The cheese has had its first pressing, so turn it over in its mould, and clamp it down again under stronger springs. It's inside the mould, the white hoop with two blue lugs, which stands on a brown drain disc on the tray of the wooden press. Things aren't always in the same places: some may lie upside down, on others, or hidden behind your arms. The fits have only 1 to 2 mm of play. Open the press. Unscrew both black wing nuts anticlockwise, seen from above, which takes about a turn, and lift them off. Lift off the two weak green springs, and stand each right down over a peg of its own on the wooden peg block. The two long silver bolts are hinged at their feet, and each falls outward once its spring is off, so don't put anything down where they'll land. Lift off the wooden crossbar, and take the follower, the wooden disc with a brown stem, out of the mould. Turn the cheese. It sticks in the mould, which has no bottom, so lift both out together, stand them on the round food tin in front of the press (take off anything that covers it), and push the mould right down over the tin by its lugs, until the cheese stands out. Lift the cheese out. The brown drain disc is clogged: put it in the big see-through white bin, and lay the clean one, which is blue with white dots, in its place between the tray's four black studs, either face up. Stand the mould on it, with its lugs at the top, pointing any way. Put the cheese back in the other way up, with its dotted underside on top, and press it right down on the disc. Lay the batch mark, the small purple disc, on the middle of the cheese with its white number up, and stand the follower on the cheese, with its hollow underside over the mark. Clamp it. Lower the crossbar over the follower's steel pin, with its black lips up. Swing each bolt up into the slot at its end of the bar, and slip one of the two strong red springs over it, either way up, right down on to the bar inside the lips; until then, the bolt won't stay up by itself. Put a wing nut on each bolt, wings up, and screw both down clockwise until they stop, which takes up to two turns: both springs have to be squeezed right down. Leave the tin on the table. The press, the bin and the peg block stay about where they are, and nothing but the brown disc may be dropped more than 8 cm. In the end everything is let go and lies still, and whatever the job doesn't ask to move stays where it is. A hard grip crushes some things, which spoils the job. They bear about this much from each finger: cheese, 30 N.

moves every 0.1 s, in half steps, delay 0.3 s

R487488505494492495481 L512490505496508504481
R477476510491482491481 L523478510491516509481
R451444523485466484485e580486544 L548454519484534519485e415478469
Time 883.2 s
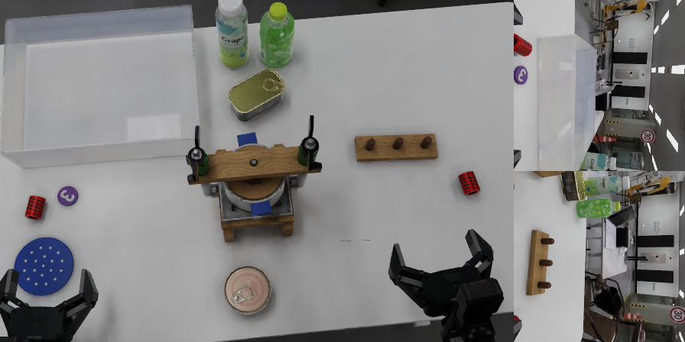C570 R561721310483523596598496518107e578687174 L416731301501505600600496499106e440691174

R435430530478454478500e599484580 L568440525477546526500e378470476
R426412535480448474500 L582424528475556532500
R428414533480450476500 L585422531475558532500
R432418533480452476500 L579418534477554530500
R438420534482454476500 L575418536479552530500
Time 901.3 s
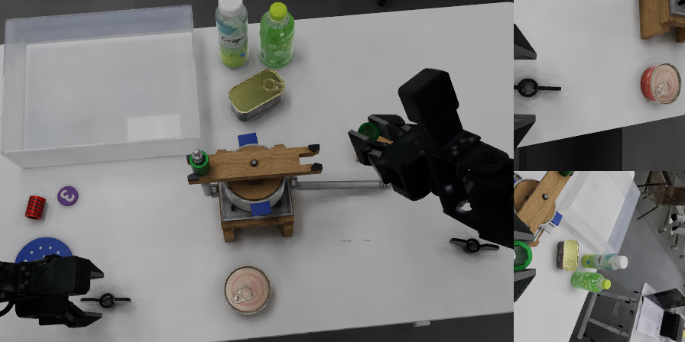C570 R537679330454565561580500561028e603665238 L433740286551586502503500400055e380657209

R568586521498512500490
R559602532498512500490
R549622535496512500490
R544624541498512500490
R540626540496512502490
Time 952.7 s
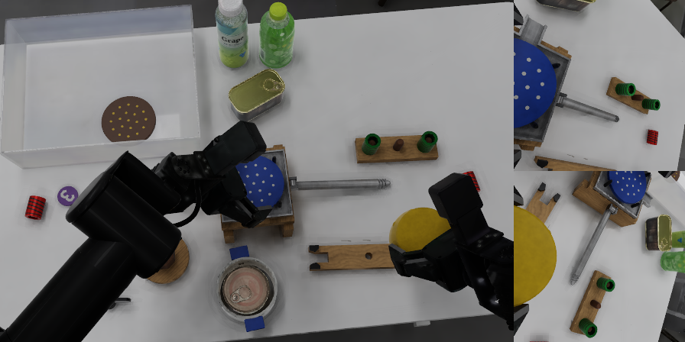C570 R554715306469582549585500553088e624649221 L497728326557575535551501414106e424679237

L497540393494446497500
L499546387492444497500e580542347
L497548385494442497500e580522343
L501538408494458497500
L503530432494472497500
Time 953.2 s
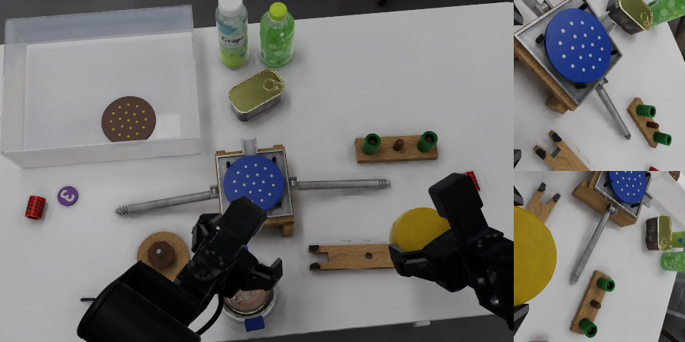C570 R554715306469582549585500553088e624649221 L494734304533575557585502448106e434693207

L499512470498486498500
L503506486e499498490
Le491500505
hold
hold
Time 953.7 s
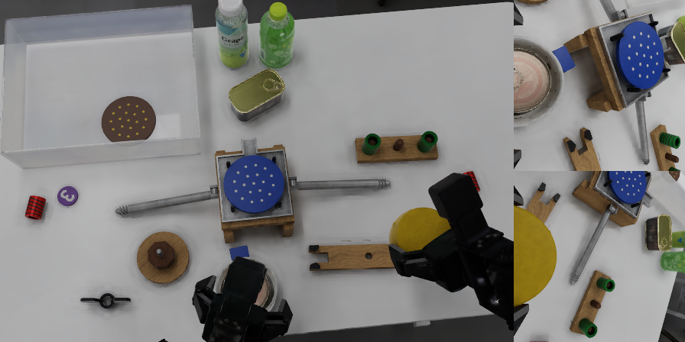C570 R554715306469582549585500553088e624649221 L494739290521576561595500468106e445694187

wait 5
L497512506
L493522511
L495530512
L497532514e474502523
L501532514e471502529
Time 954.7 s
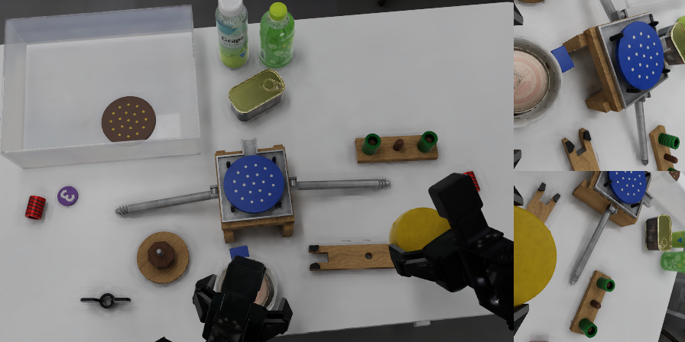C570 R554715306469582549585500553088e624649221 L493741291521576561595499468106e443694188

L496530516
L503526512
L503526510
L501522510e477500526
L503518508e473498527
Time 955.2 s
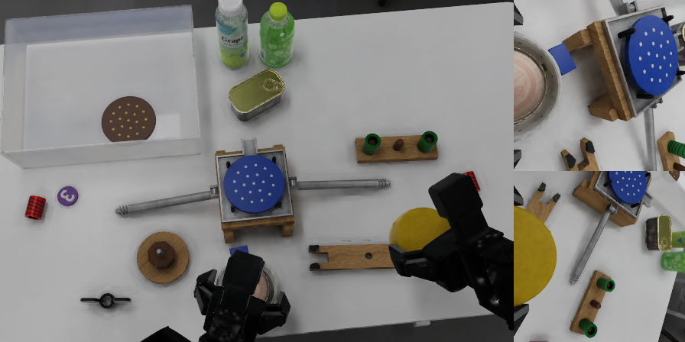C570 R554715306469582549585500553088e624649221 L493749295521576561595499468106e439695193

L495510506
hold
hold
hold
hold
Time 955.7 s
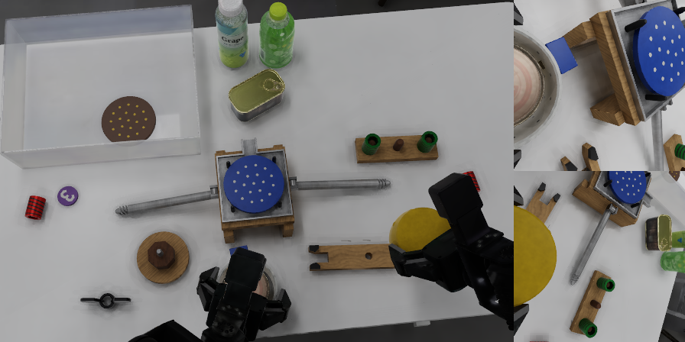C570 R554715306469582549585500553088e624649221 L494752296521576561595500468106e436695196

L500498500500500500478
L500500500500500500478
L500500500500500500483
L500500500500500500487
L500500500500500500486
L500500500500500500486
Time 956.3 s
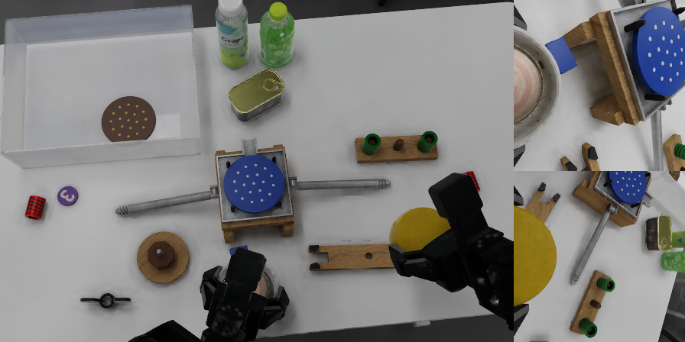C570 R554715306469582549585500553088e624649221 L494752296521576561595500468098e436695196

L500486500
L500472500
L500456502
L502450502e490498515
L502452502e488498519
L497456506
L499444514500502500490
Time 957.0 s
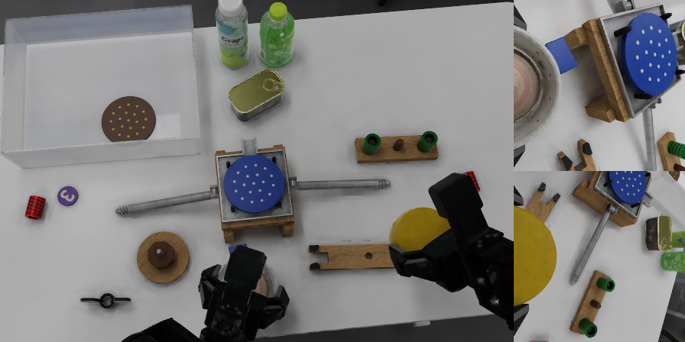C570 R554715306469582549585500553088e624649221 L494745295521577561595499469098e436695197

L502430524500504500490
L501410554504508498490e499494574
L501404572504512498490e494486602
L491430606506512503490
L496460618504510500490
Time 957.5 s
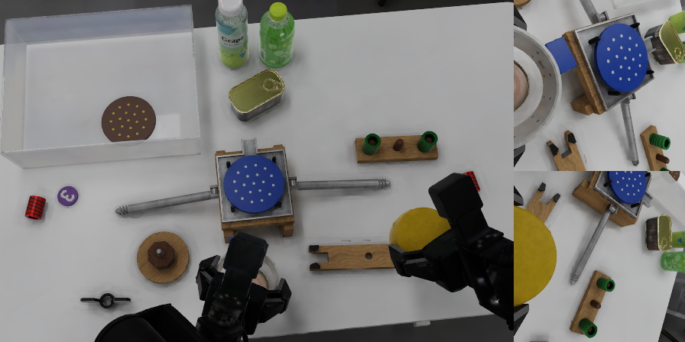C570 R554715306469582549585500553088e624649221 L495734297523578559594499465098e436694203

L499482614502510500490
L497488612504510500490e461444609
L496492584504508502490e461448585
L488494561504504504490
L499494530
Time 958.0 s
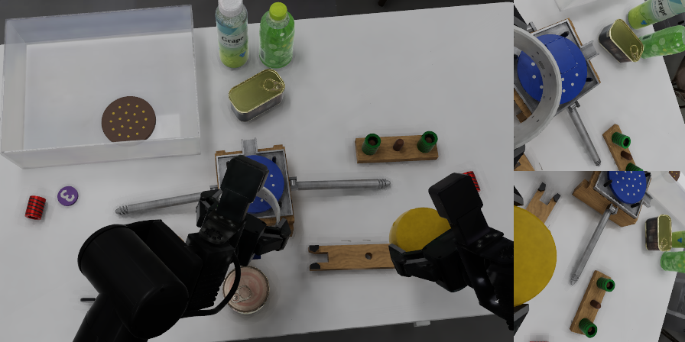C570 R554715306469582549585500553088e624649221 L496723323531576557589497455098e433687228

L501496512
hold
hold
hold
L509504515
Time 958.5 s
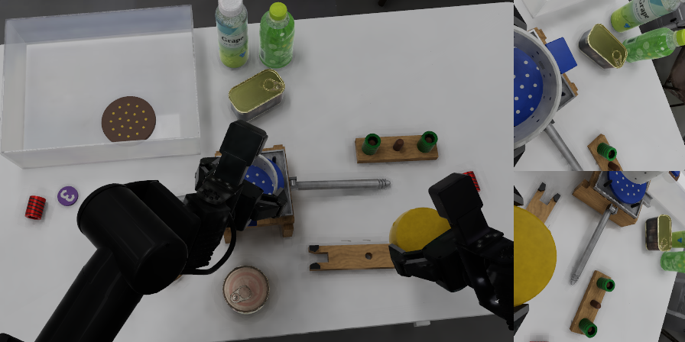C570 R554715306469582549585500553088e624649221 L494722331531576557588500453098e429681238

L515512528502500496490
L516518526
L510522517502502498490
L507520509e491492509
L502518502e487492507
L494518501
L498518502
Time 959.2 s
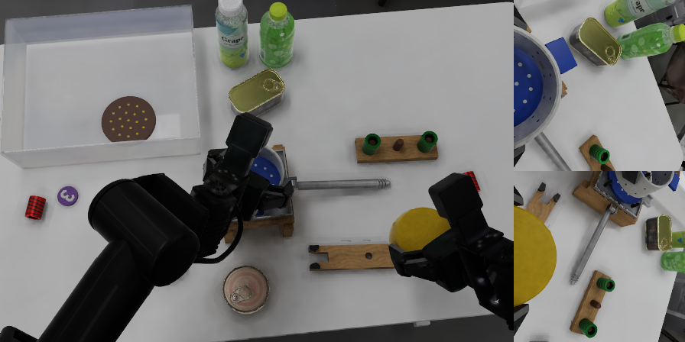C570 R554715306469582549585500553088e624649221 L498726335533574558588498452098e430680240

L498516504
L500516504
L500510502
L502504500
hold
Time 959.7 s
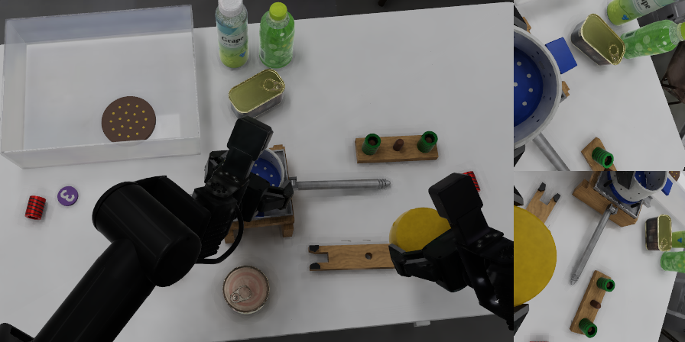C570 R554715306469582549585500553088e624649221 L497730336533574558588499452098e429679241

hold
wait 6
L500502498500500502514
L500502498500500502509
L500500498500500500507
L498496502
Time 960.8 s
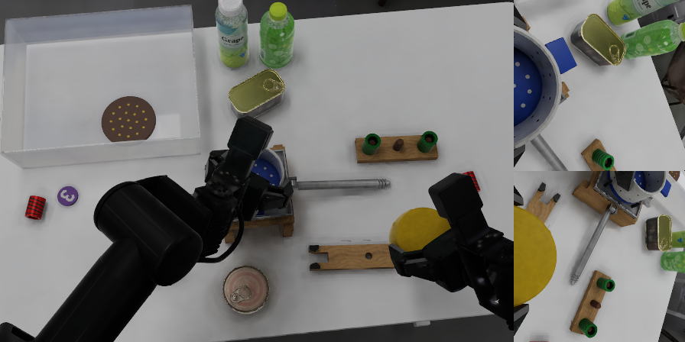C570 R554715306469582549585500553088e624649221 L497731337533574559588499452099e429679241

L498496502
L498498504
hold
L498486498
L497474494
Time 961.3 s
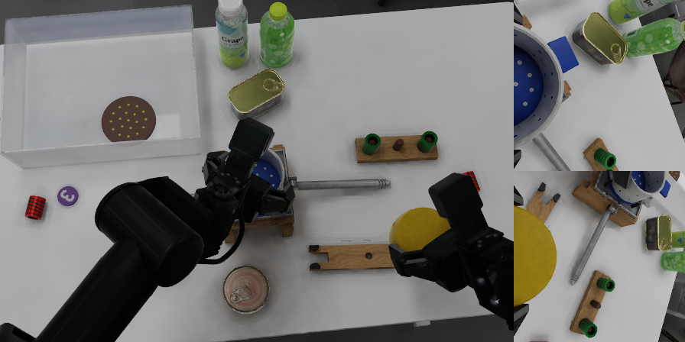C570 R554715306469582549585500553088e624649221 L498731336533574558588499452106e429679241

R486496499501502512490 L495462491
R470492495501502526490 L493460491
R451486487502504544490 L493460491
R435484484502506559490 L495462491
R428486479503506567490 L498466478492498479500e473500489
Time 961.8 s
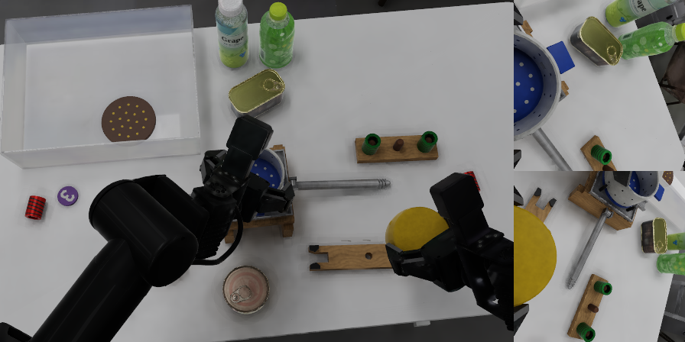C570 R550714306462578550585508552088e624649219 L497724335533574558588499452106e428679240

R430488477501506566490 L502466464484498458500e459506472
R430490477501506566490 L488472457479498448500
R428486481501506566490 L493472449476498439500
R428490479501508566490 L489478445474496437500
R426488479501508568490e430598453 L490484443474496437500
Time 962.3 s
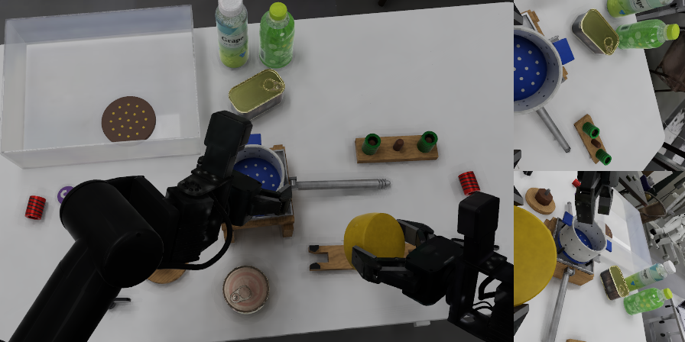C570 R533708303430547554572548551088e624653210 L498716329548570553585477453106e423680237

R426488479501506568490e416600453 L490490441472496439500
R429486483501506566490 L492492441472498439500
R447492489501506550490 L492494441472498437500
R457498490500504536490 L492496439472496439500
R480498496500502518490 L492496437472496439500
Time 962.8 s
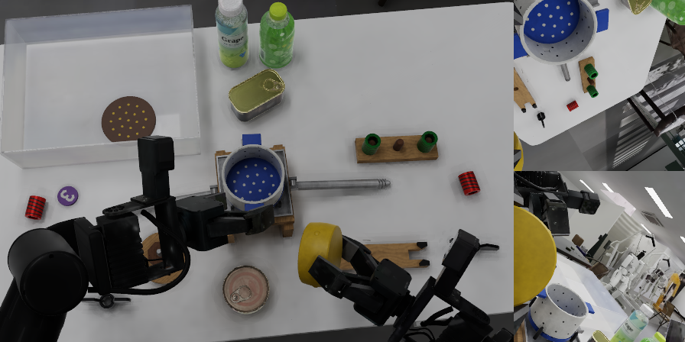C570 R514702298419497559533580550088e609674201 L498708314581543539556425465106e416685222

R492502497499500506490 L494494437472498437500
L495498449477498449500
L498500460482500460500
L500500478490500479500
L501506492495500493500
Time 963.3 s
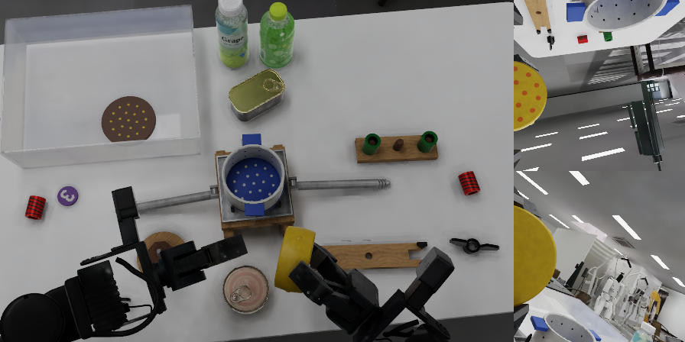C570 R508702297423480560517585550088e598683198 L496704298593498536502401487106e417689207

hold
hold
hold
hold
hold
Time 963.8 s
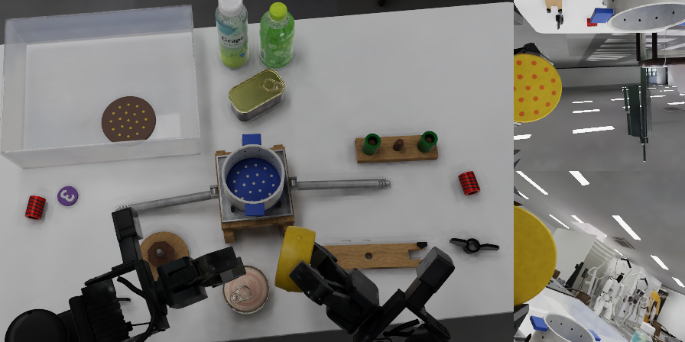C570 R508702297423479560517585550088e598683198 L496704296593490536493401492106e418690204

hold
L514498501
L526496503
L544494506
L553494509
L554494507
L550494507e511502513
L534496505e497498512
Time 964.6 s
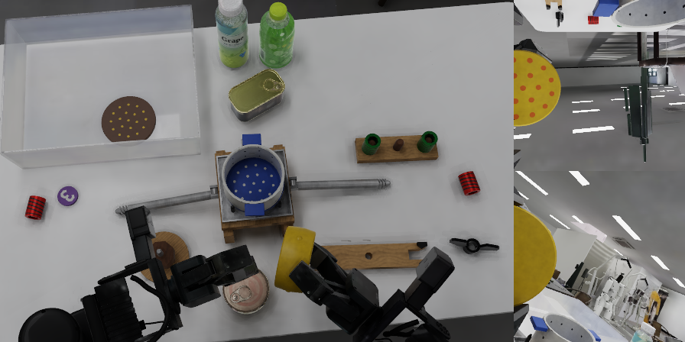C570 R508702297423479560516585550088e598683198 L503703297593490536493401492106e422691205

L522500500
L510502501
L504500500
hold
hold
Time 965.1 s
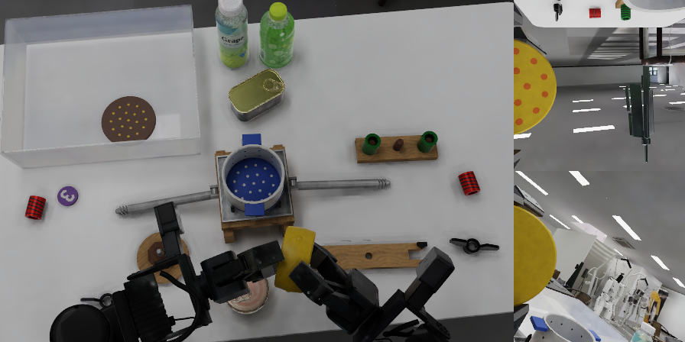C570 R508702297423479560516585550088e598683198 L511702297593490536492401492106e424692207

L500502502502500502475
L500502502502500502475
L500500502500500500480
L500500500500500500494
L500500500500500500493
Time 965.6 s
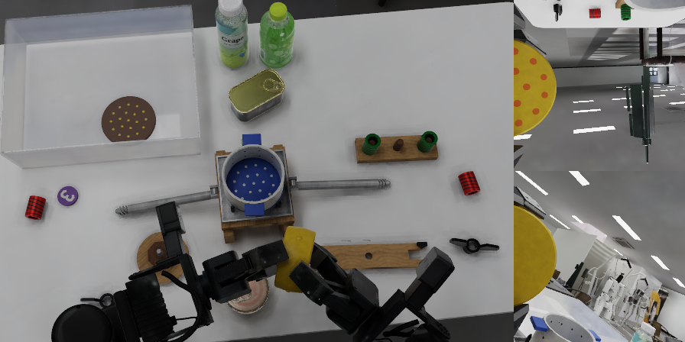C570 R508702297423479560517585550088e598683198 L511702297593490535493401491088e424692207

L500500500500500500493
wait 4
R500498500500500500519
R500498500500500500519
R500500500500500500515
R500504500500500500505
hold
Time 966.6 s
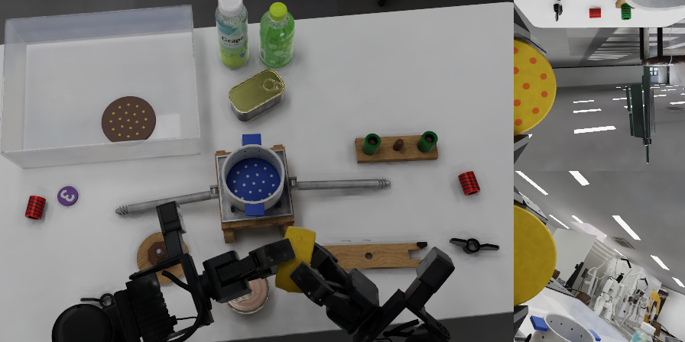C570 R508701297423479560516585550096e598683198 L511702297593490535493401492088e424692207

hold
hold
R513504493
R525504486
R540506478 L487498505
R549506475500500498500 L475500508
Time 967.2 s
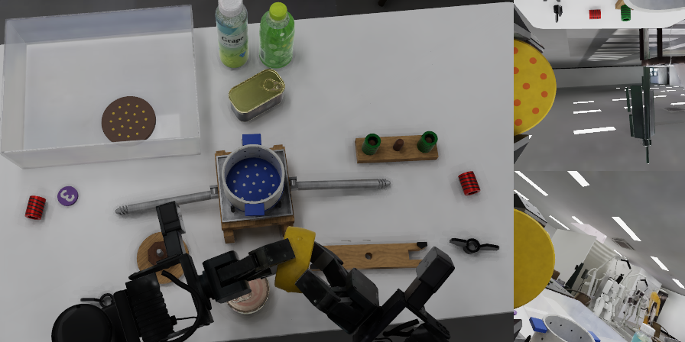C570 R508701297423479560516585551106e599682198 L511702297593490535493401492088e424691207

R548524487508488479500 L460502514507504509490e457482524
R544536500516476463500 L456502518514508518490e450476537
R544542518521468452500 L457498528527516535504
R542546522523464446500 L463496532535524548500
R540548524526464444500 L462488540541526550490
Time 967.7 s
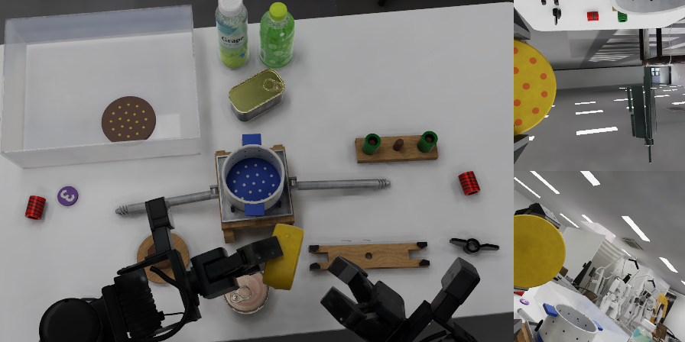C570 R518706292416486552522579557106e607676199 L505702300594493533498401487088e419688212

R540548522525464446500 L462488542543526551490
R540548522523464446500 L466494541543526553504
R542548524523464446500 L468498543543526553500
R540546524523464446500 L472500543541526550490
R540546524523464446500 L474506544541526550490
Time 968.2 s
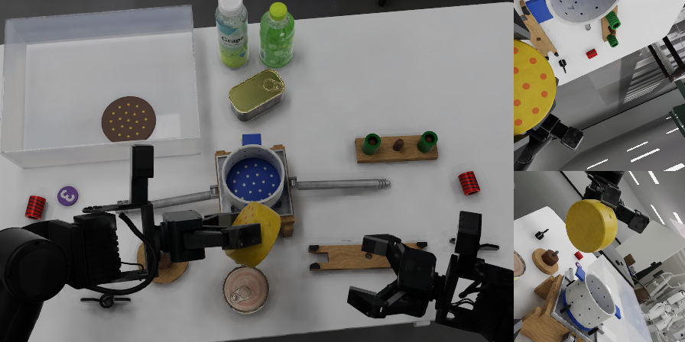C570 R528720296405524522531550581106e614667214 L496704308595528515532418452088e408677229

R540544522523464448500 L473508546541526550504
R540546522523464448500 L473510546541526550500
R538546522521464448500 L473510548541526552490
R534546519521464448500 L475510546541526552490
R528536517518470458500 L480506540536522544504
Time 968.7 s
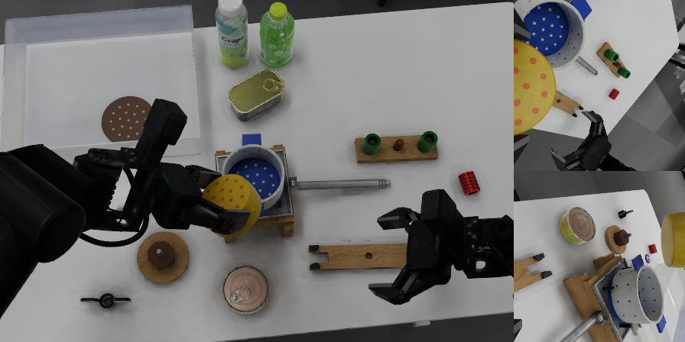C570 R539733301424565502518517597106e614662227 L488707318576563512545460420088e404664243

R521528512513476467500 L483506532531520535500
R512516505508488483500e491506509 L488504519516510520490
R500506500501496494500e494508499 L493498507505502507490
L495498506502500502504
L495500506
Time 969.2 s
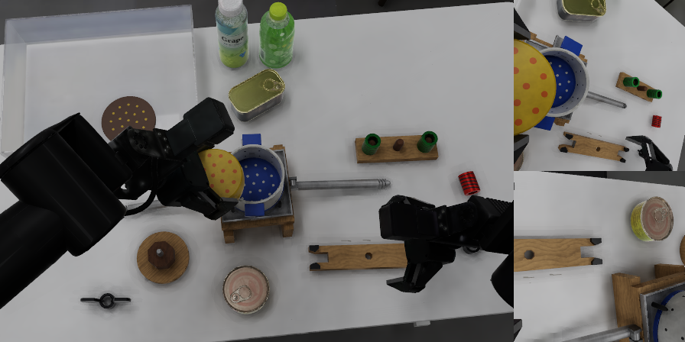C570 R545741305449586499497500600106e611660234 L484710326555581520537497407088e404655250

L495500506502498500490
L498498504
L498500502500500500504
hold
L498500502500500500490
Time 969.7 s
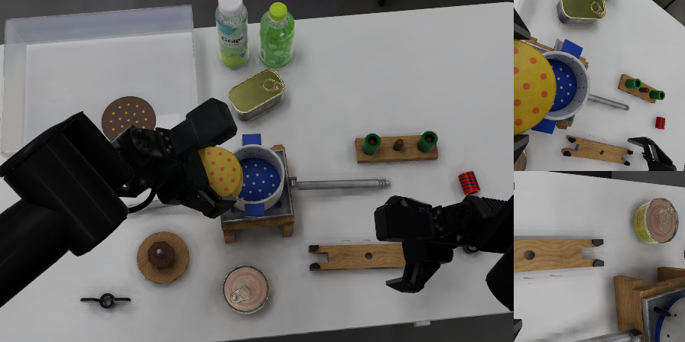C570 R545741305450587498496500600106e610661234 L484710326554582521537499407088e404654251

hold
L500498502500500500504
R496518500 L516504506500500502500
R490536499 L529508511498500504490
R484550496 L549514515493500505490
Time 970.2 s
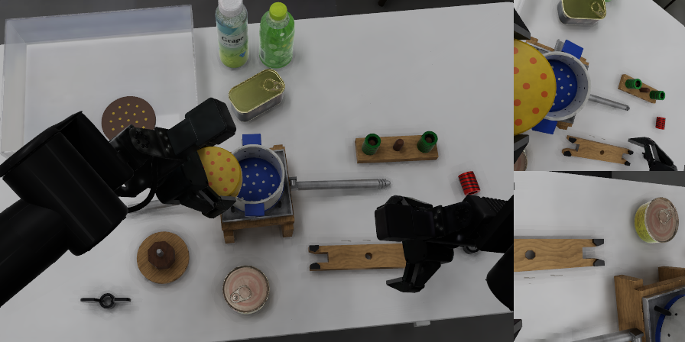C570 R545741305450587498497500600106e610662234 L483710326554582520537499407088e405654251

R482552494 L558516520493500507504
R486540495 L559516518493502505500
R490526495 L553516515495502506490
R496514498 L527516511
R496506496 L512516503498500502504
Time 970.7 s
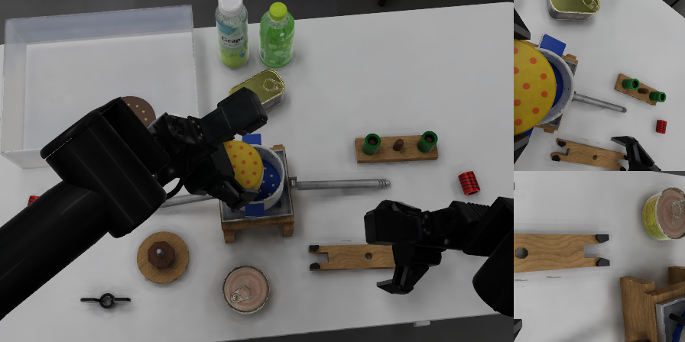C570 R542751305450587498497500600106e606665235 L494713330550585517537496407088e415654257

R498502496 L498518502
R498502498 L500520498500500500490
L502522496
L500522498498500500504
L500520500
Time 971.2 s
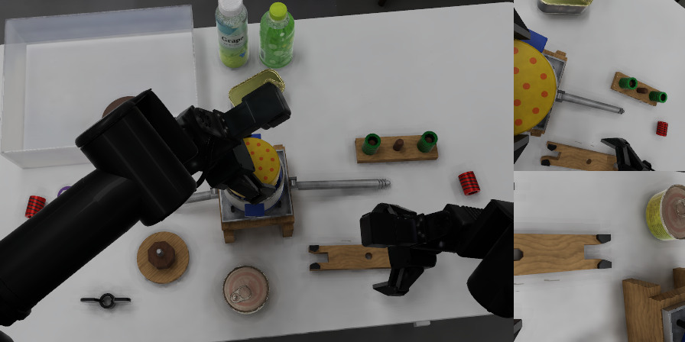C570 R542752305450587498497500600106e605666236 L497716332549586516537496407088e422654260

L502518498500500500490
L500520496
L500520496498502502504
L500514498
L500506498500500500490
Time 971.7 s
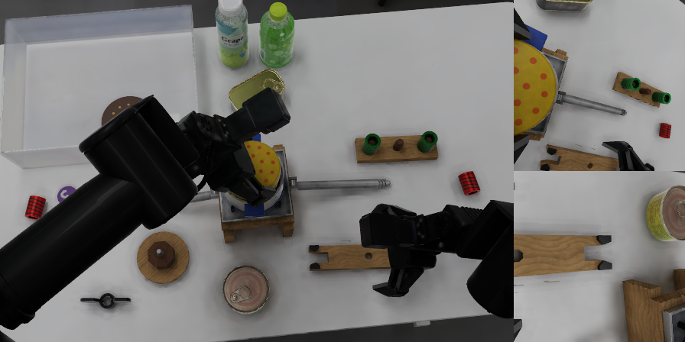C570 R542753304450587498497501600106e605667236 L498720332549585517537496407088e422655259

hold
L500502498500500500504
hold
R500500500500502500460 L500502498498500500519
R500500500500502500460 L500502498498500500519
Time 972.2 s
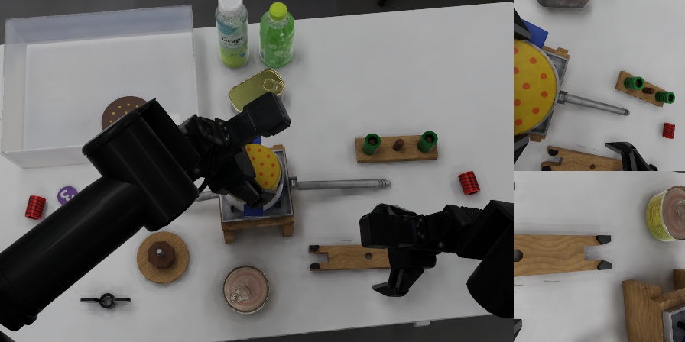C570 R542753305450587498497500600106e605667236 L498722332549586516537496407088e423656259

R498500498500500502460 L500500500500500500515
R500500498500500500460 L500500500500500500505
R502500500500500500460
R502498500500500500471
R500500500500500500487
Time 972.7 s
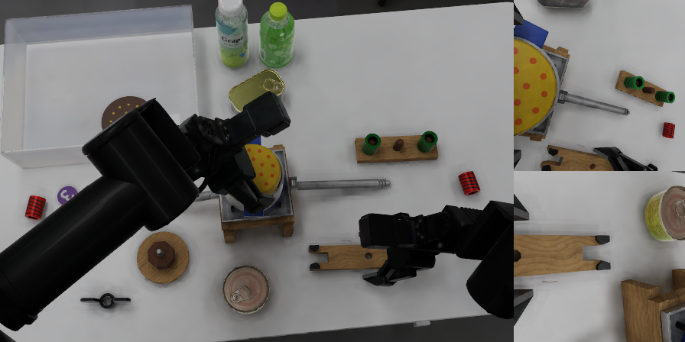C570 R542753304450587498497500600060e605667235 L498722332549586516537496407106e423656259

R500500500500500500486
R500498500500500500486
R500482500 L500490500
R500468500 L500480500
R497456506 L498470500
R495452508 L498470502
R495466508 L498474502
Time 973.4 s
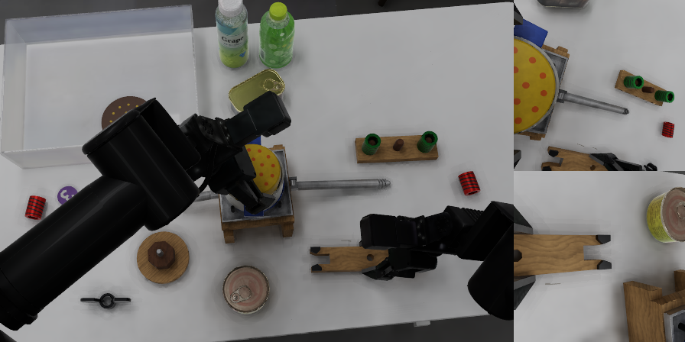C570 R542752304451587498497501600040e605666235 L498721332549586516537496407106e423656259

R493482507 L498476502
R496492504 L498486500
R496494504 L498494502
R496494504
R495494506
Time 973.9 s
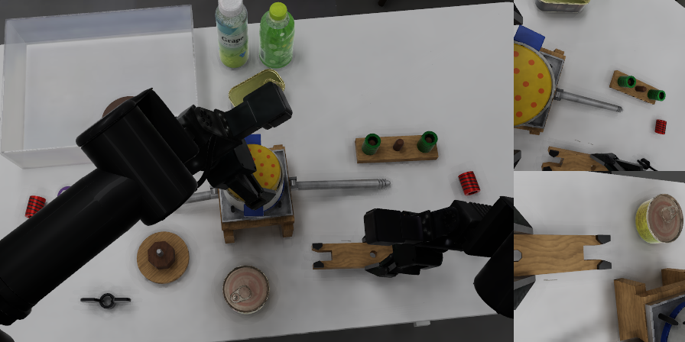C570 R542746304451587498497501600040e608664235 L498715332549586516537496407106e422654260

R496494504
R496496504
hold
hold
hold
L498490500502500502460
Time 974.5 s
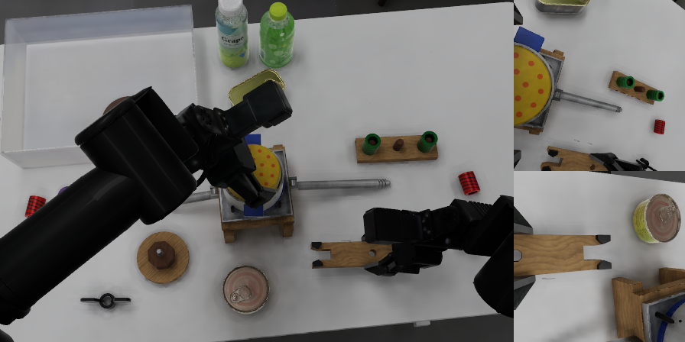C570 R542745304450587498497501600040e608664235 L498715332549586516537496407106e421653260

L498480500504500502460
L500474502506500501460
L500476502506500501462
L500494500504500500475
L502510500502500500486
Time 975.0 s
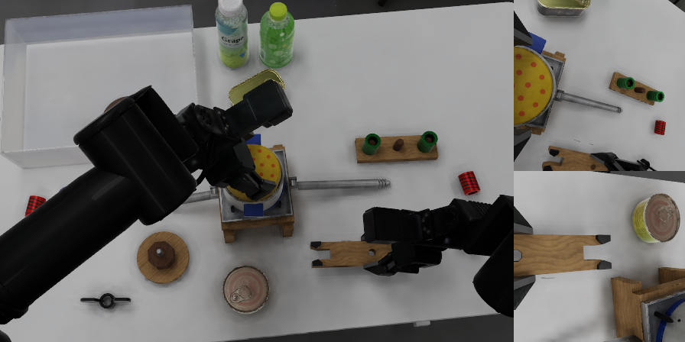C570 R542745304450587498497500600040e608664235 L497712332548586518537498407066e421653260

L502522498
L502526498
L504528496
L502528498
L502530496
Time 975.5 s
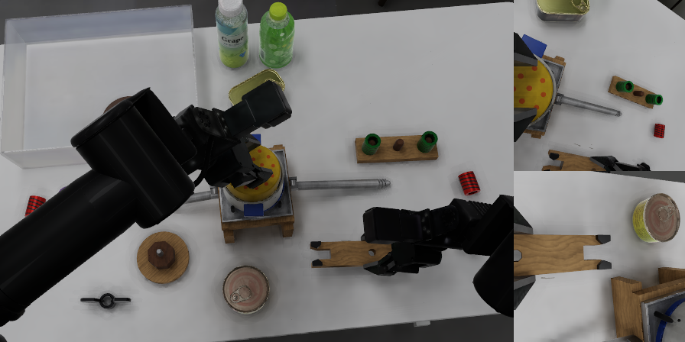C570 R542745304450587498497500600040e608664235 L497714333548586519537500407042e420653260

L502532496
L502530496
L502528496
L502524496
L501520494
